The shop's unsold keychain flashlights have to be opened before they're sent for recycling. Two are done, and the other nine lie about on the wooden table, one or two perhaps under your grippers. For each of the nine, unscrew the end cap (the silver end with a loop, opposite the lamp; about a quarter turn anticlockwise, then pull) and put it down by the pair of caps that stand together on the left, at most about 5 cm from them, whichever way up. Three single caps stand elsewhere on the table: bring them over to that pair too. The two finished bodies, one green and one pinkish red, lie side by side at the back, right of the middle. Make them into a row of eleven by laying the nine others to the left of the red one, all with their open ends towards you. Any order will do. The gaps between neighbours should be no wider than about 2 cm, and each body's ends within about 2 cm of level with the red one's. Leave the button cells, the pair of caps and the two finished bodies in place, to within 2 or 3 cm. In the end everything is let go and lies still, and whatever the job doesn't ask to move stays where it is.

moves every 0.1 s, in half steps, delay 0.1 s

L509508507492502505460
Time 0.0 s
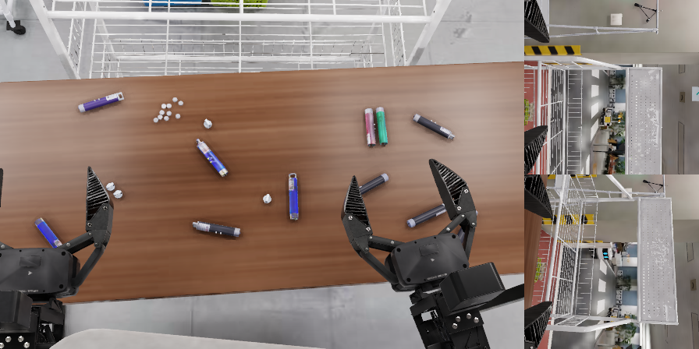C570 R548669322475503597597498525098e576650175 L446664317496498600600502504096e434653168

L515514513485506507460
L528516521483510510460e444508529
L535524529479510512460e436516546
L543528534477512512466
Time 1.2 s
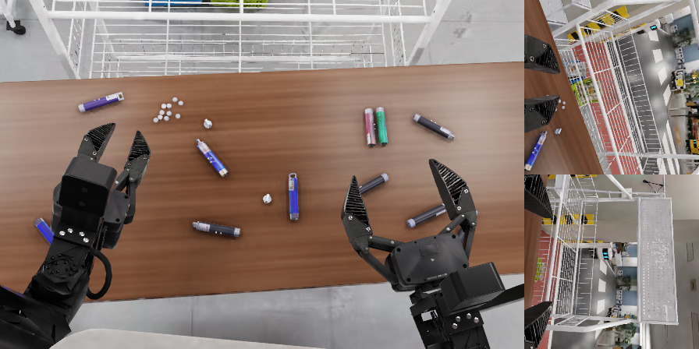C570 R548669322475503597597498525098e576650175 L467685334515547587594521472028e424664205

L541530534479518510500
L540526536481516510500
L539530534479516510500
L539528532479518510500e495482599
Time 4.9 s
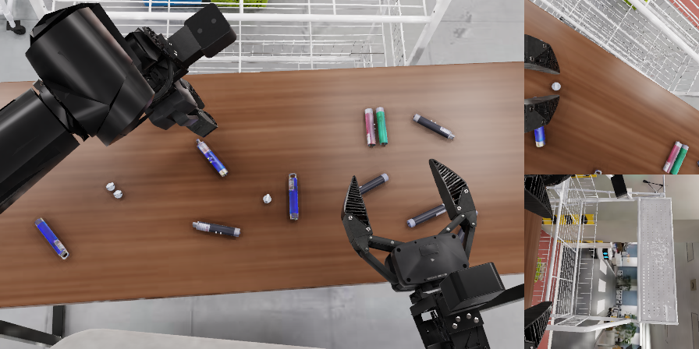C570 R548669322475503597597498525098e576650175 L489709349534592521553500415028e426632272

L504512500
L502512500e496496500
L502516498e496498500
L498510500
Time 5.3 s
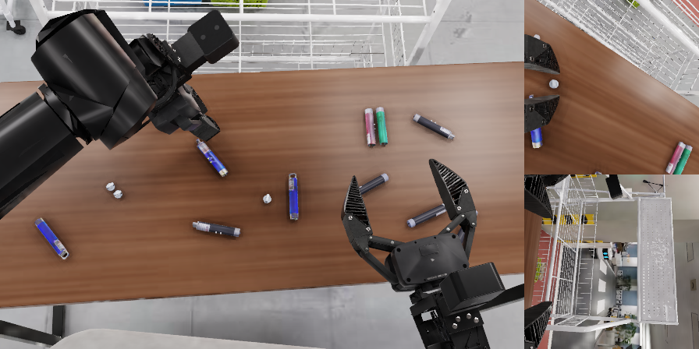C570 R548669322475503597597498525098e576650175 L491712349534592521553500415028e426632272

L496506500
L500506500
L500508498
L500508498
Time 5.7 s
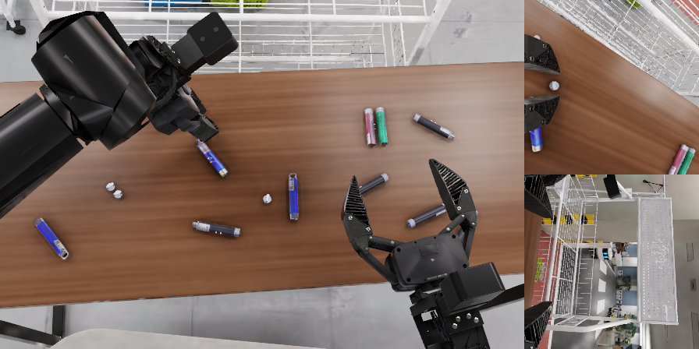C570 R548669322475503597597498525098e576650175 L490713349534592521553500415028e426632272

L500508498
L502508500
L502508498
L502506498
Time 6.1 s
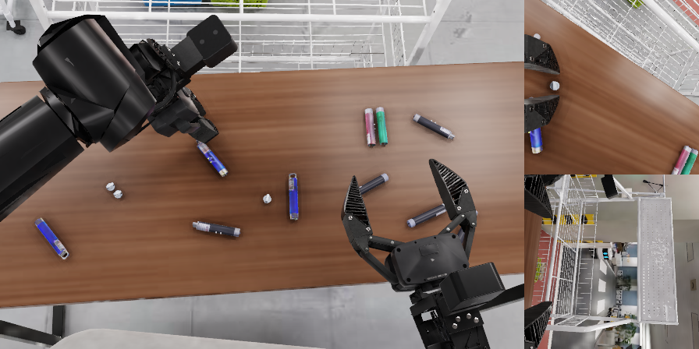C570 R548669322475503597597498525098e576650175 L490714349534592521553500415028e426632272

L502508500
L500508500
L500500500
L500500500
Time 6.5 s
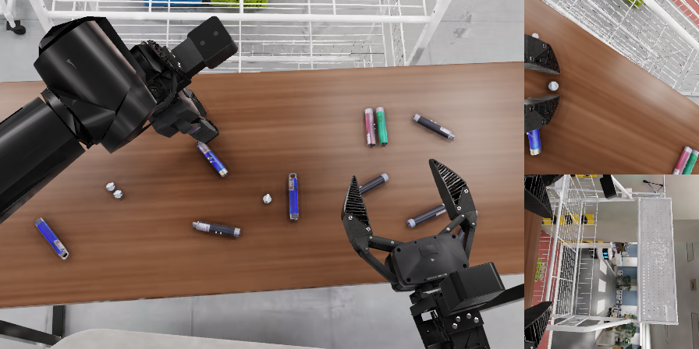C570 R548669322475503597597498525098e576650175 L490715349534591521553500415028e427633272

hold
hold
L500500498500500500471
L500500498500500500471
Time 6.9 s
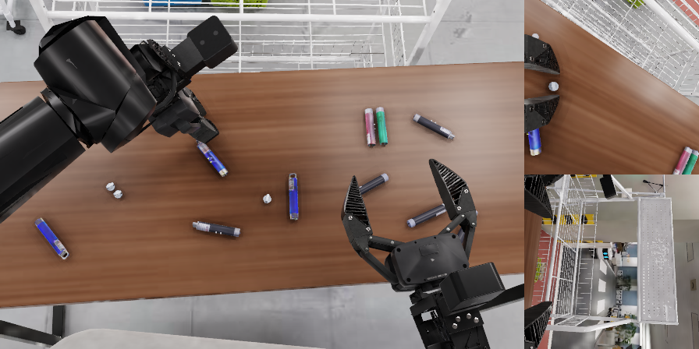C570 R548669322475503597597498525098e576650175 L490714349534591521553500415019e427633272

L500502500500500500481
L498504498500500500489
L498502498500500500489
L498502498500500500489
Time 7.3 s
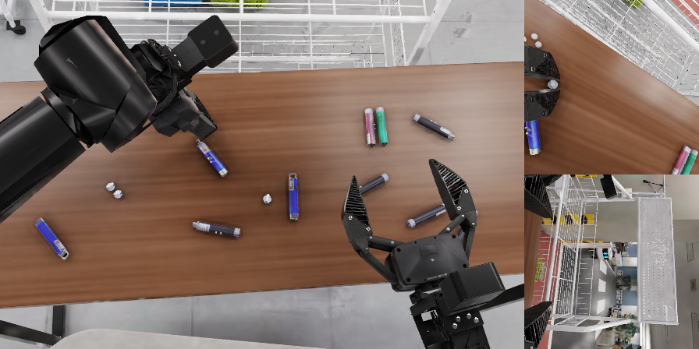C570 R548669322475503597597498525098e576650175 L490714349535591522553500415011e427632272

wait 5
L500488498
L500472500
L487460493500508500490
L474454484500514502490
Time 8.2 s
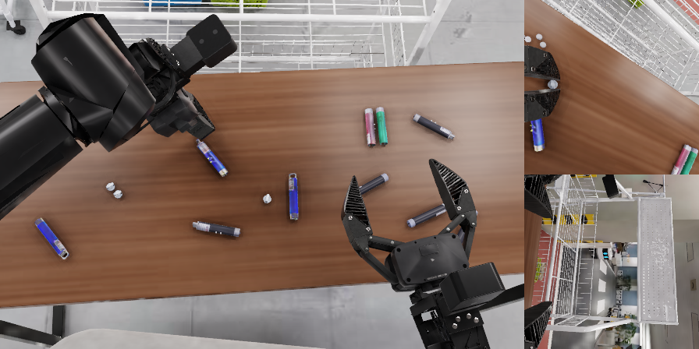C570 R548669322475503597597498525098e576650175 L489711348535592520551499414011e423631272

L458470476500520504490
L461482469500526502490
L453492470500526504490
L455494470500526504490
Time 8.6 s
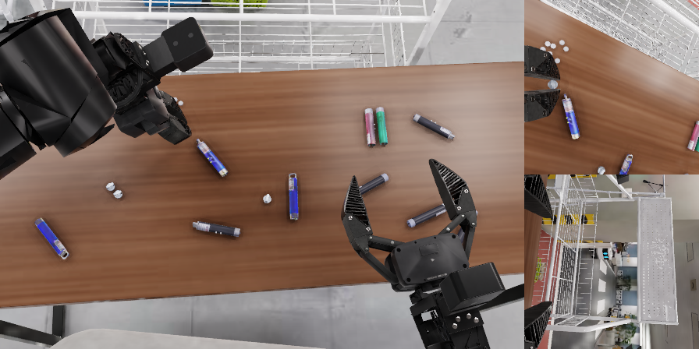C570 R548669322475503597597498525098e576650175 L479707342535593513537500407011e412626270

L455494470500526502490
L453496468500524502490
L453496470500524502490
L455496468500526502490
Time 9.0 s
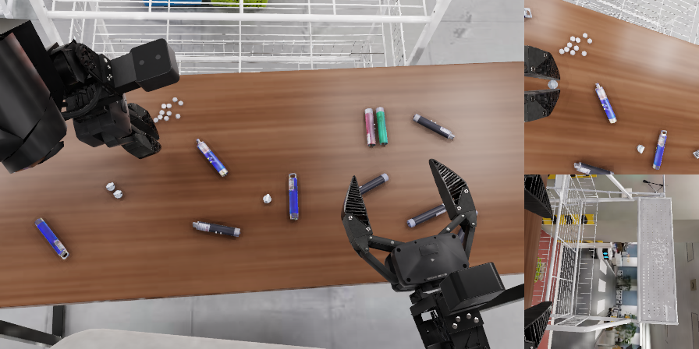C570 R548669322475503597597498525098e576650175 L469707335536593506519500402011e402621266

L453496470500526502490
L453496468500526500490
L457498472500526500490
L457500474500524500490
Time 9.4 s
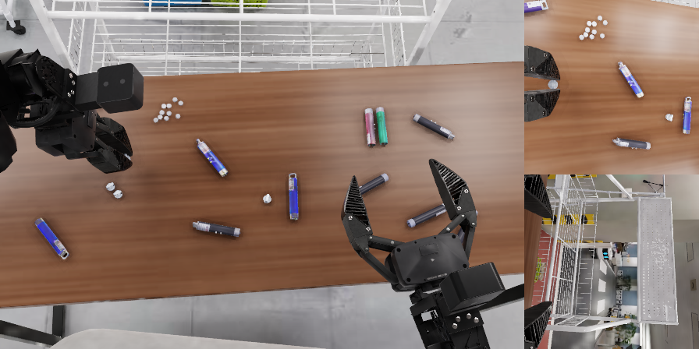C570 R548669322475503597597498525098e576650175 L459707328535593499500499400011e394618261

L466502477500524498490
L466504481500524498490
L475504486500524498490
L477504490500524498490
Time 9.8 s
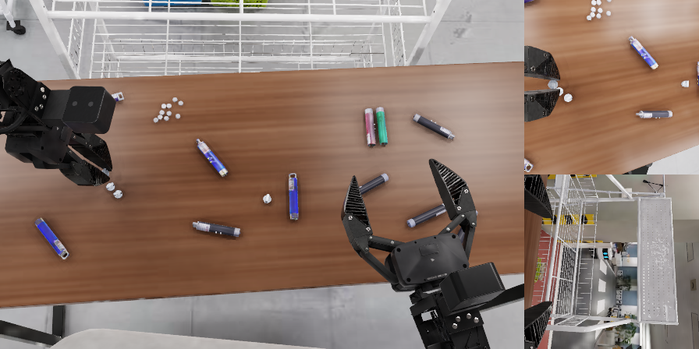C570 R548669322475503597597498525098e576650175 L453708323536593492482499402011e391616258

L479508492500524498490
L481510494500524498490
L490512497500524498490
L498514500500522498490
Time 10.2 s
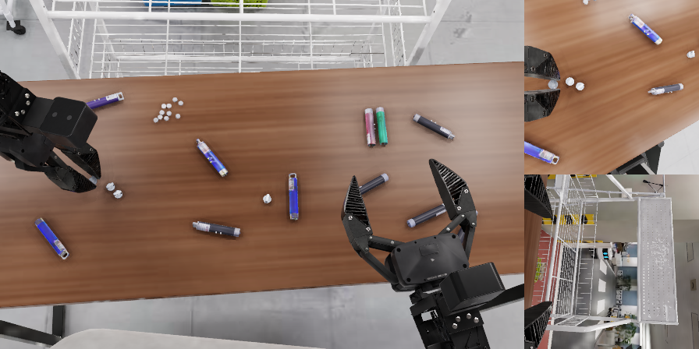C570 R548669322475503597597498525098e576650175 L449710321536592485464499407011e391617258

L500510502500514498490
L500508502500512498490
L500510500500516498490
L502508502500510498490
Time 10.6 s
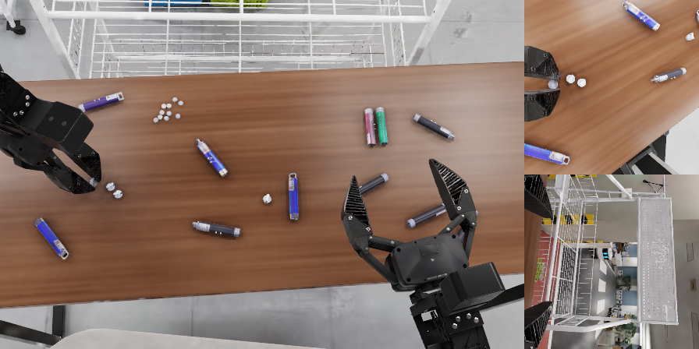C570 R548669322475503597597498525098e576650175 L449712321536592481454500411011e394618260

L502508502
L502508502
L504504502500500500514
L504500502500500500508
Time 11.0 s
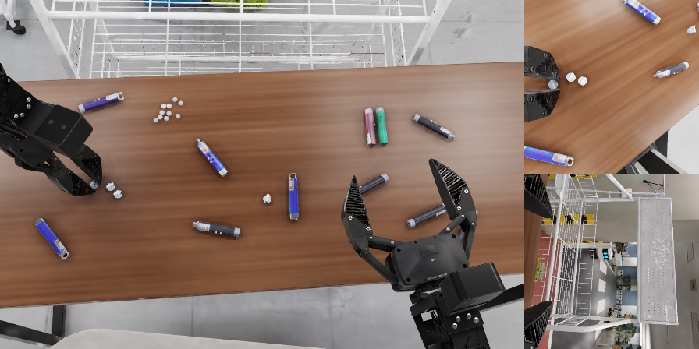C570 R548669322475503597597498525098e576650175 L448714321536591481453500412012e396619261

L504498502500502500506
L506498501
L506498501
L504498504
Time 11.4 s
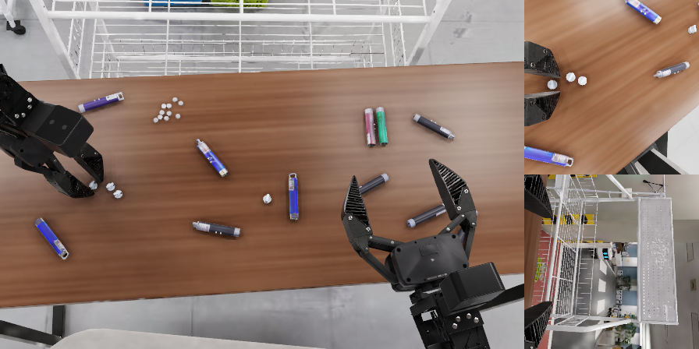C570 R548669322475503597597498525098e576650175 L448714321536591480453499412018e396619261

L504498504
L504498502
L504498502
L504498502
L504498502
L504498502
L504498502
hold
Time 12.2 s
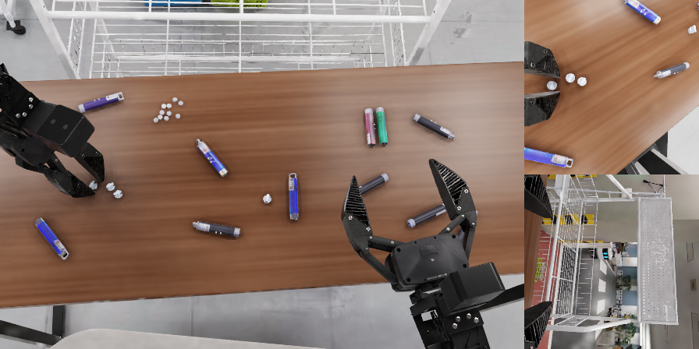C570 R548669322475503597597498525098e576650175 L449714321536591480453499412018e396619262

hold
hold
R492510499493494493460 L496484502
R482518500487490487460 L494470503
R470526499484486481460e566488520 L507456505504492496500
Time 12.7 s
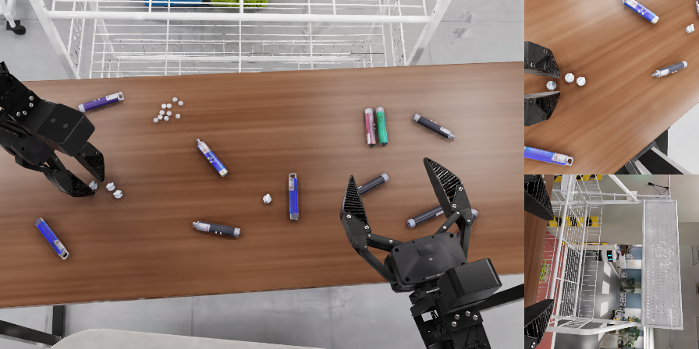C570 R546672322472509596596495528079e580649177 L448711321535591480452499412018e395618261

R459534496482482480460e573490531 L518452504507486491500
R449538497480478478465 L536458501511484489500
R452538498480478480475 L546466498513480489500
R452534498482478480486 L554472493513482487500
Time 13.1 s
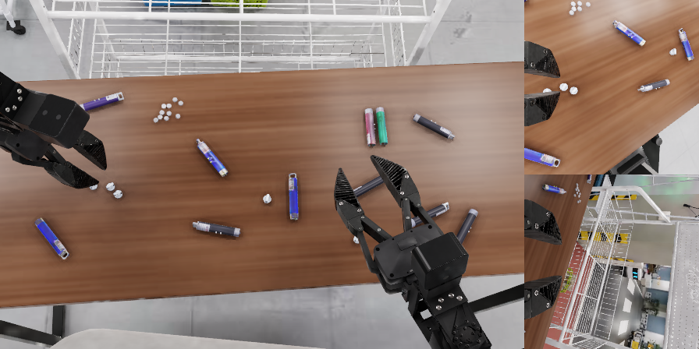C570 R538681321463529588589486543032e590649183 L455703322543590492464509407018e389615256

R454536498482478480495 L553476491511482485500
R452534498482476482500 L553478491509482485500
R452534500484476481500 L551480491511482487500
R456532502484476481500 L551482491511480485500
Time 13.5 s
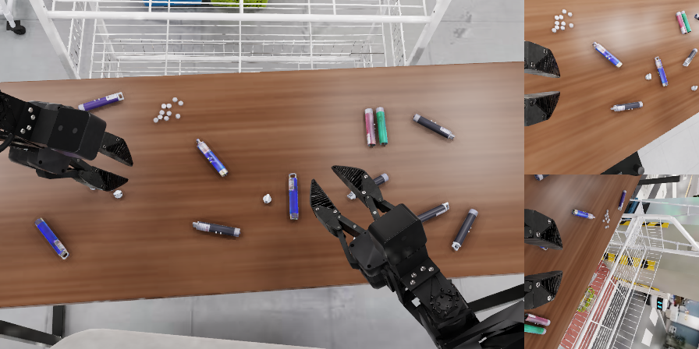C570 R529691320455547576579481559028e596651195 L465699322552585507479520404018e385615251

R458530500484476483500 L549482489509482485500
R466522503484474483500 L541484492509482485500
R470522503484474483500 L537486492508482483500e491518471
R478516506484474483500 L527490491508482483500e491518469
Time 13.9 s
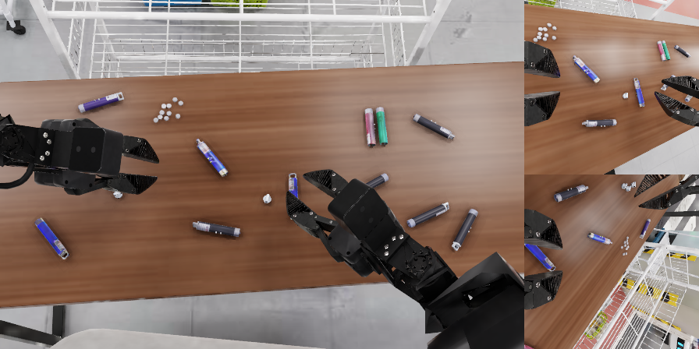C570 R521698319448564557561482577028e600652214 L475695321561576522497530405018e383617245

R480516502482472484500 L526492494508482483500
R484510505487472485500 L522492494509482485500
R484512505485472487500 L520494494508482483500
R488514503483472488500 L516494495506482481500
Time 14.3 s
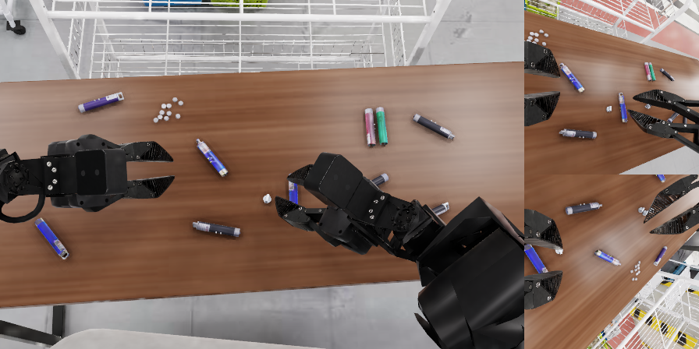C570 R517701318445574539545487589028e603649229 L480693321565567535512536408018e381620241

R491508507487474487500 L513496493506484483500
R497504508493484491500 L509498493503492492500
R497504506491482493500 L509498493503490490500
R494510499485474491500 L510494501508484483500
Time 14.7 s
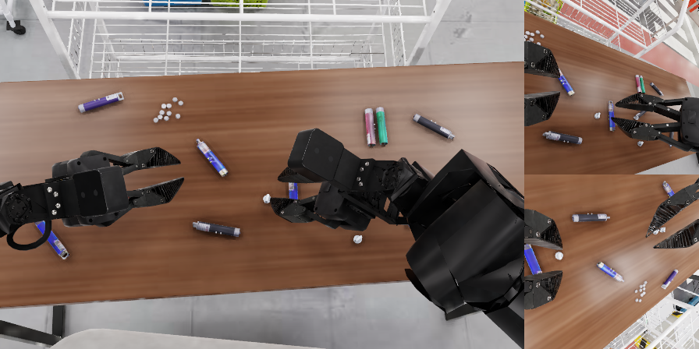C570 R515703317445581522529493596028e603645242 L482692322567559544525539411018e380622237

R499504508491484493500 L505502493503492488500
R499504508493488495500 L503502494501494492500
R494508499489482495500 L504496502505490489500
R496504504496490496500 L504500496501494492500
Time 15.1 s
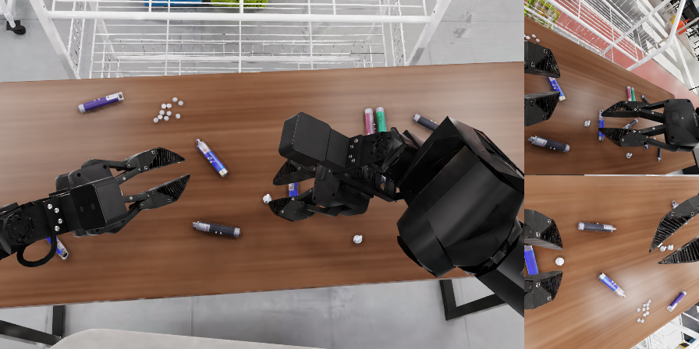C570 R514704317447584508515500599028e603642250 L485691321569551551534539415018e380623235

R499500506 L500504496
hold
hold
hold
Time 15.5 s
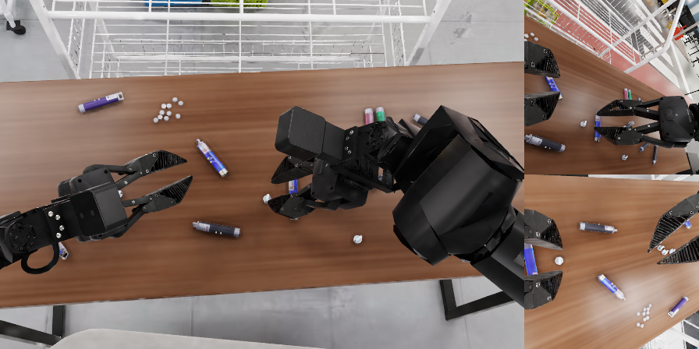C570 R514704318447585508515500599028e602641252 L485691321570550551535539415018e380624234

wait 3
R500506500
R498512502
R498516500
R500512500
R500514500
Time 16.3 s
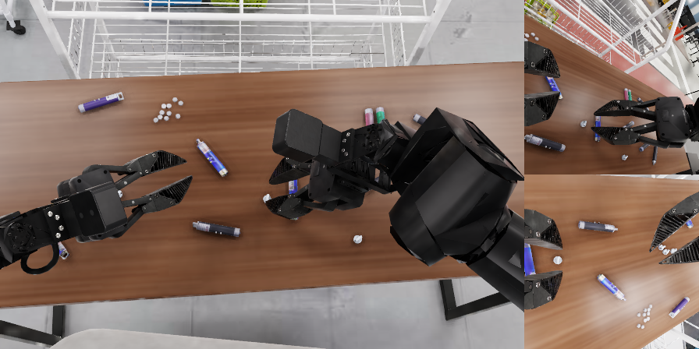C570 R514706318447585508515499599028e601642252 L484691321570550551535539415018e380624234

R498516500
R498518498
R500512500
R500512500
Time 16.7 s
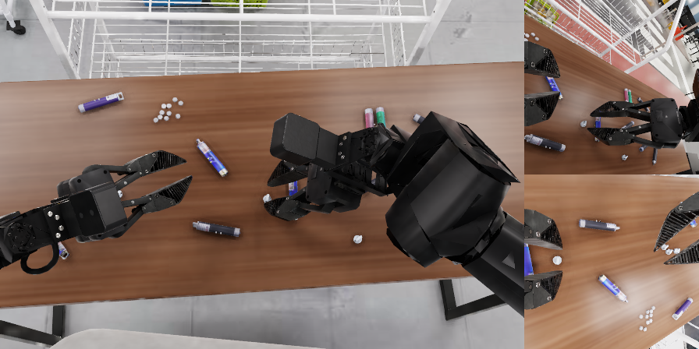C570 R513709318447585508515499599028e601643252 L484691321570550551535539415018e380624234

R500514500
R500518500
R500514500
R500512500
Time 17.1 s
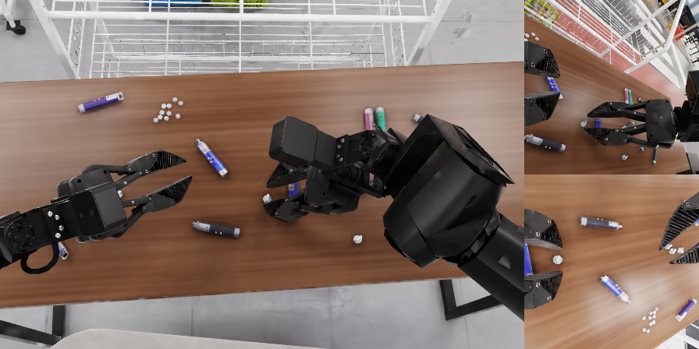C570 R513711318447585508515499599028e600643252 L484691321570550551535539415018e380624234

R500514500
R500514500
R500510498
R500508500
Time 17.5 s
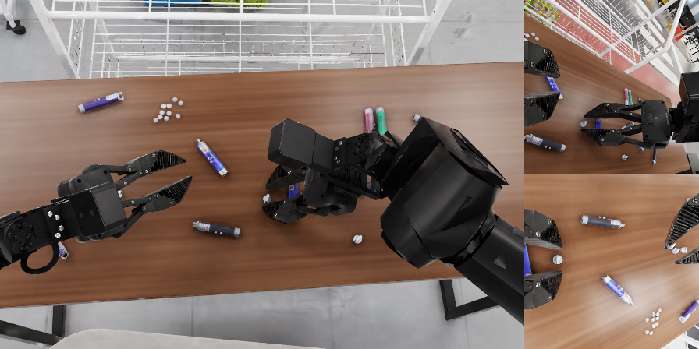C570 R513713318447585508515499599028e599644251 L484691321570550551535539415018e380624234

R500508500
R500508500
R502510498
R500500500
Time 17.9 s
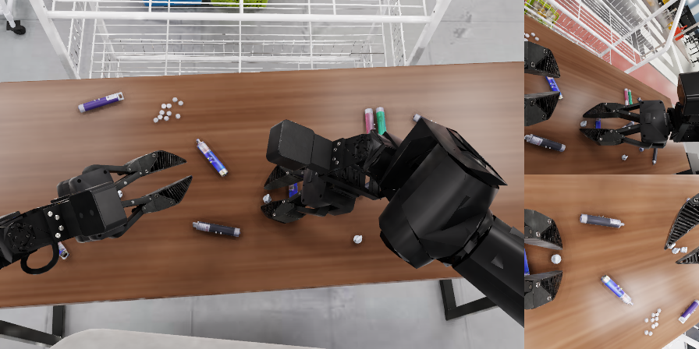C570 R512714319447584509514499599028e599644251 L484691321570550551535539415018e380624234

R500500500500500500500
hold
hold
R502502500500500500471
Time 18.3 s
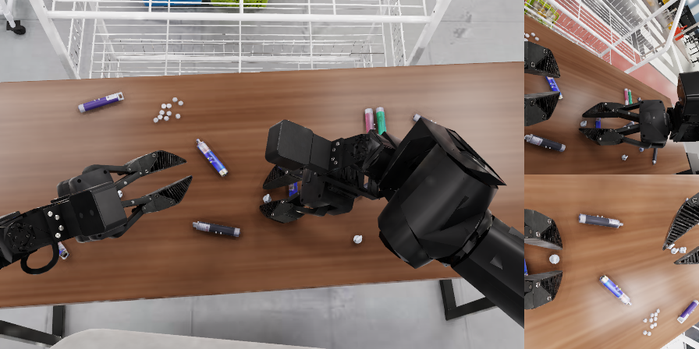C570 R512714319447584509514499599028e599644251 L484691321570550551535539415018e380624234

R502502500500500500471
R504502500500500500481
R506504499500500498489
R506504499500502498489
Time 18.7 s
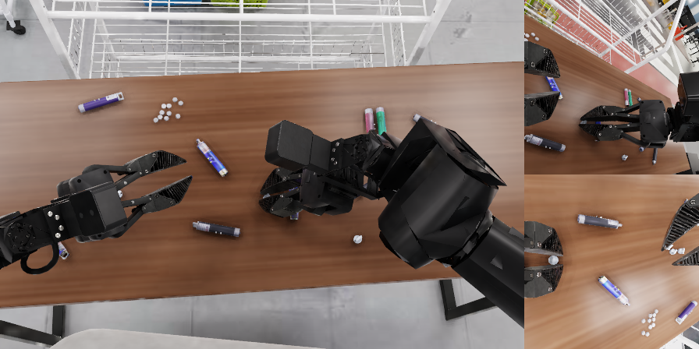C570 R511713319446584509514499599011e599644251 L484691321569550551535539415018e380624234

R506504499498502498489
R504504500
R504504500
R504504500
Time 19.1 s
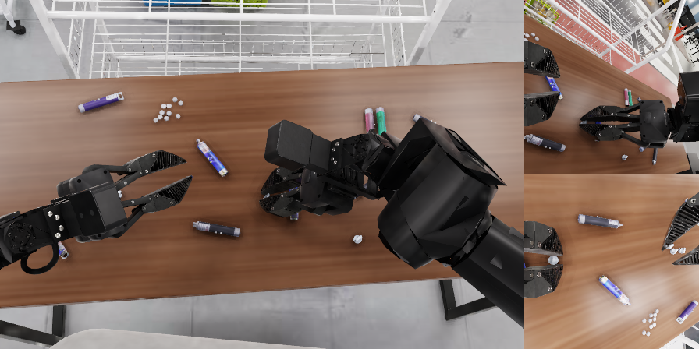C570 R511713319447584509514499599011e599644252 L484691321569550551535539415018e380623234

R504504500
R504504500
R504504500
R504504500
R504504500
R504488500 L488500499
R504472500 L476500498
R482460502 L464500499
R460456506 L462500500
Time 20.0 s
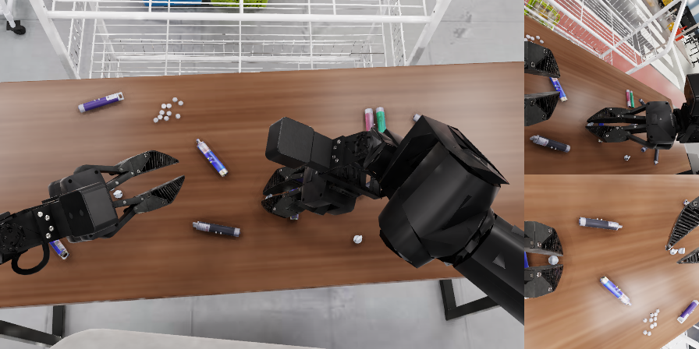C570 R512710319448585508516500599011e597644253 L480691320570550551535539415018e379622232

R438468504 L458500500
R430482503 L458500498
R426490501 L458500498
R428494503 L458502498
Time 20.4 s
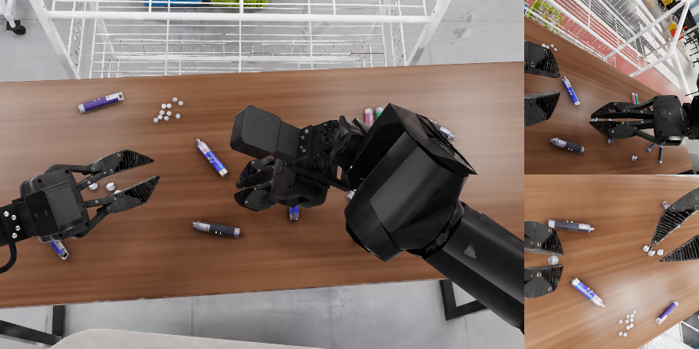C570 R498706319447585508515500599011e590646258 L471691320569550551535539415018e376618229

R428496503 L458502498
R430496503 L458502498
R430496503 L458500498
R430498503 L458500498
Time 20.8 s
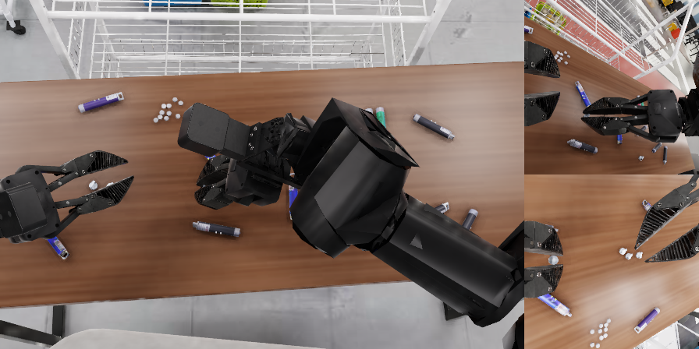C570 R484706319447585508515500599011e578648263 L462691320570550551535539415018e374615226

R436500502 L458500500
R444500501 L458500500
R456502502 L460502500
R462502502 L462502498
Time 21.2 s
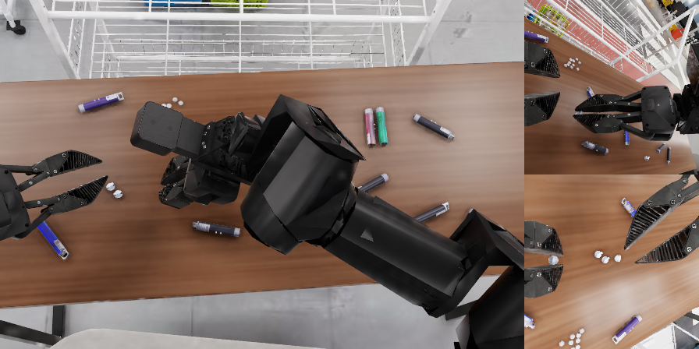C570 R472706319447584508515500599011e568648265 L454691320569550551535539415018e373612223

R470504503 L470502497
R472506503 L474502498
R478508502 L478500498
R480510502e485492511 L478500498
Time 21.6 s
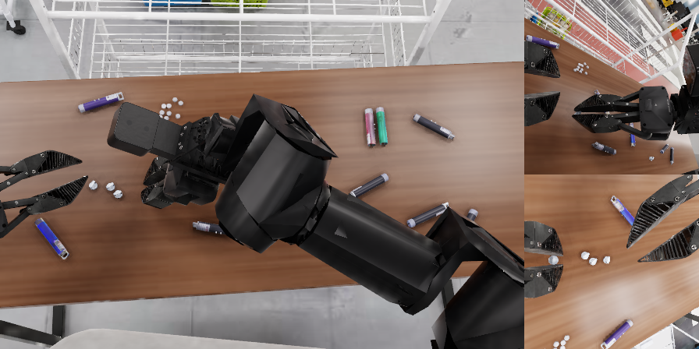C570 R467708319447585508515500599011e563648266 L448691319569550551535539415018e372610222

R486512501e493492511 L480502498500498500500
R494512505 L484502498
R496508500 L490502499
R498508500 L490500499
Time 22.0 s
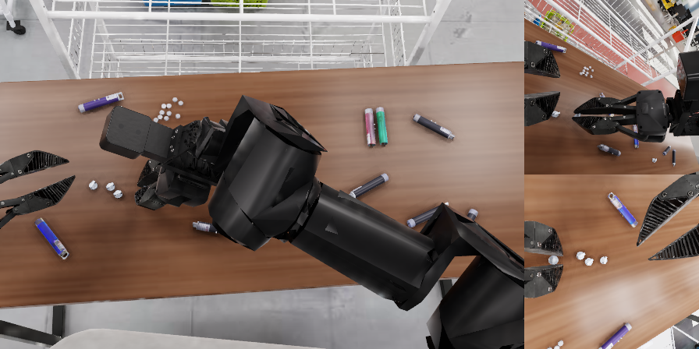C570 R465710320447585509515499599011e562648267 L444691320569550552536539415018e372609221

R496512498 L490500497
R498508498 L492502499
R498508498e501494508 L494502499
R498508500e501492510 L492502497
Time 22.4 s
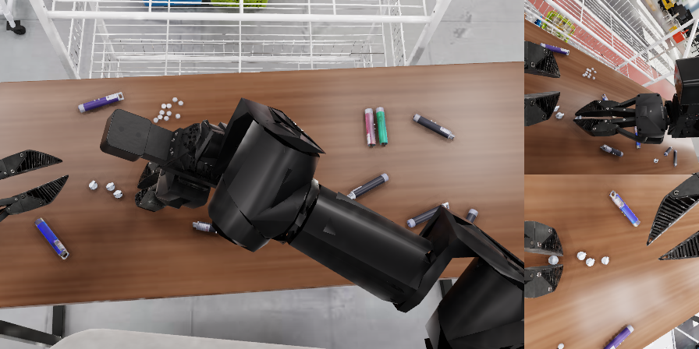C570 R464712319447584508515500599011e562648267 L442691320569550552536539415018e372609221

R505506506500500498514 L496502496
R502500504500500498508
R500498500500500500506
R496498498
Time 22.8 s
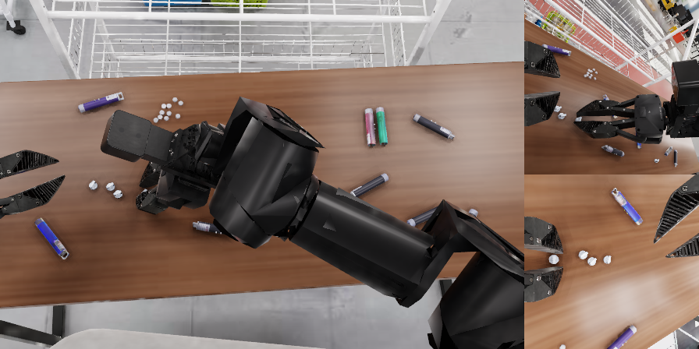C570 R465713320448585508515500599018e562647268 L441691319569550552536539415018e372609221

hold
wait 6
R504484500
R508470499
R526462500
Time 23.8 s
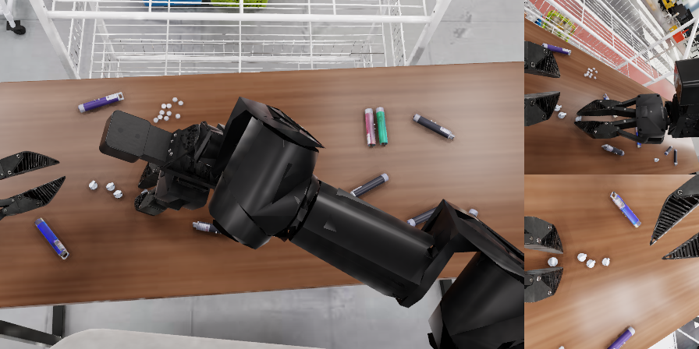C570 R465711319448585508515500599018e564647268 L442691319569550552536539415018e372609221

R542460496500502500500
R556472495500506500509
R559480490502506500509
R565494486500506498507
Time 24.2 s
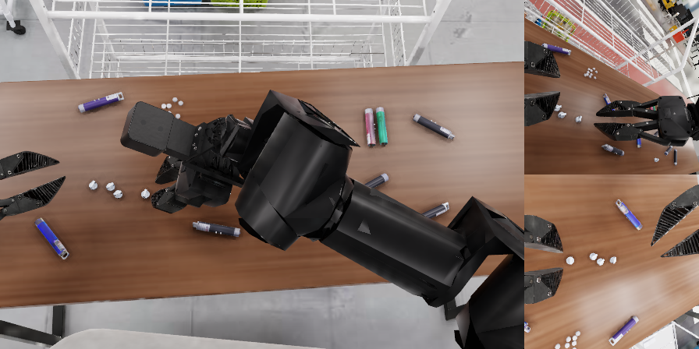C570 R476705317448585509518500598024e572646267 L442691319569550552536539415018e372609221

R563496486500506500500
R563498488500506500500
R565498488500506500500e558494477
R565498488500506500500
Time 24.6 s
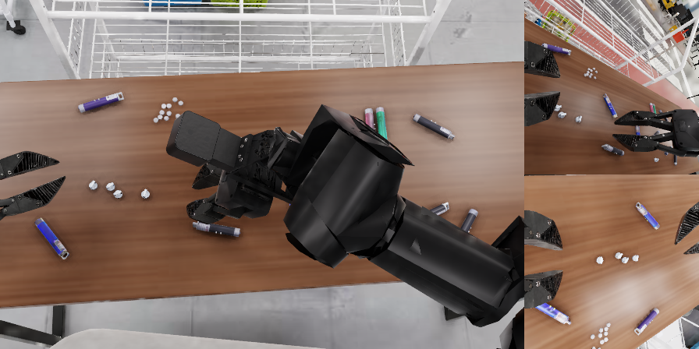C570 R488704314448585511522501598027e583647261 L442691319569550552536539415018e372609221

R567498490502506498500
R563500486502506500500
R563500486500506500500
R565500486500506500500
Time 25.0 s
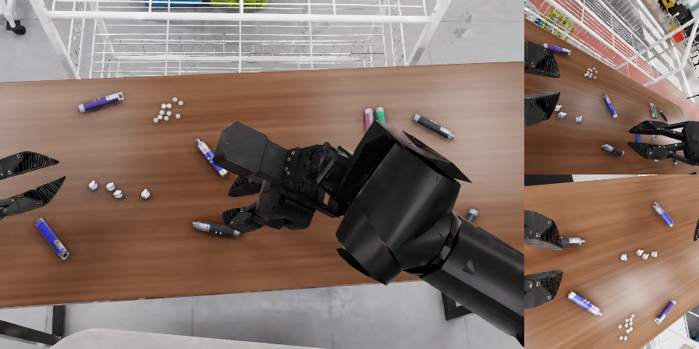C570 R502704312449585514526500597027e594645255 L442691319569550552536539415018e372609221

R565498488500506500500
R565500486500506500500
R565500488500506500500
R565500486500506498500
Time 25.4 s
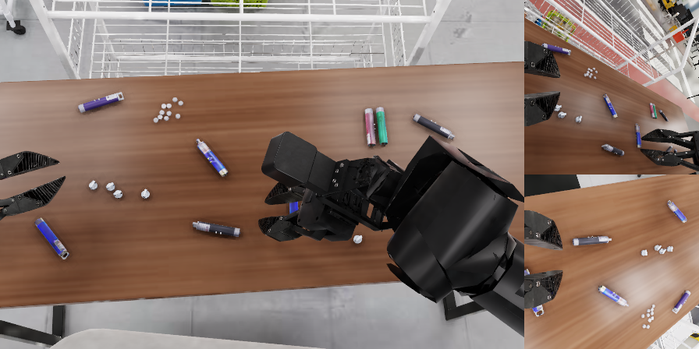C570 R515704309449585516530500595027e604642246 L442691319569550552536539415018e372609221

R565500486500506498500
R565500486500506500500
R567500488500506500500
R561500488500506498500
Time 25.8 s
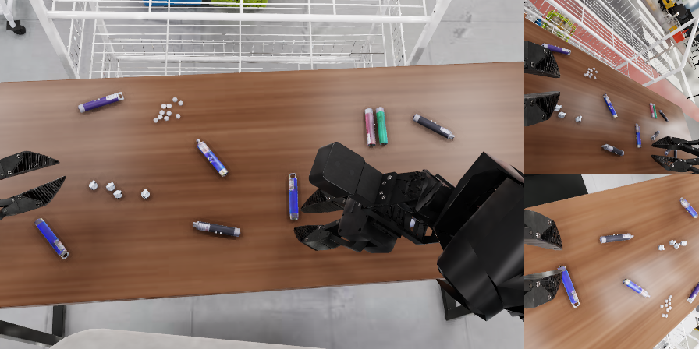C570 R528703307450585518534501594027e613638238 L442691319569550552536539415018e372609221

R555500489502506498500
R545500490502506500500
R541502490500506500500
R533502491500506500500
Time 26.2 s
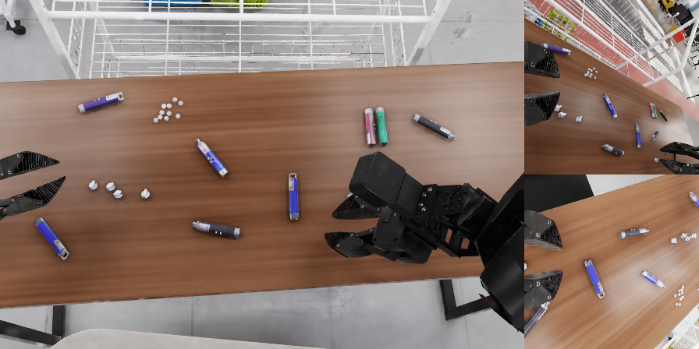C570 R537703305451585520538500592027e618633231 L442691319569550552536539415018e372609221

R529500493500506498500
R526500494500506498500
R524498496500506500500
R522500494500506500500
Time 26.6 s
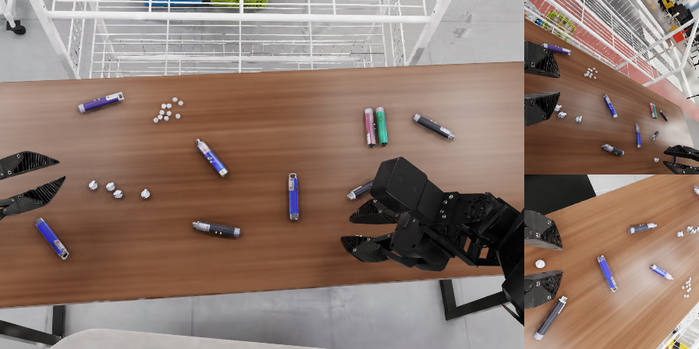C570 R542703304452585522542500591027e621631227 L442691319569550552536539415018e372609221

R520500496
R510500497
R510500499500504500500
R514498499500506500500
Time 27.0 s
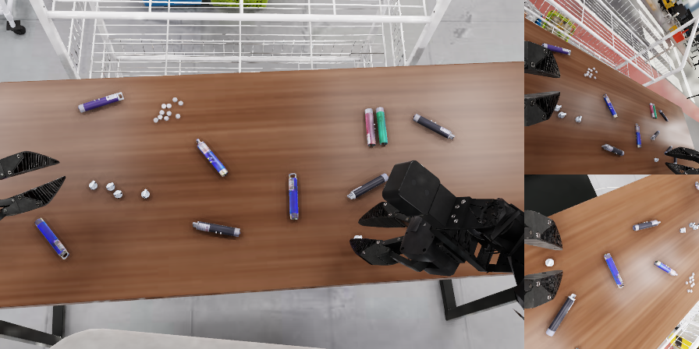C570 R545704303453585524545500589027e622629224 L442691319569550552536539415018e372609221

R514498497500506500500
R514500497
R508500497
R504500500
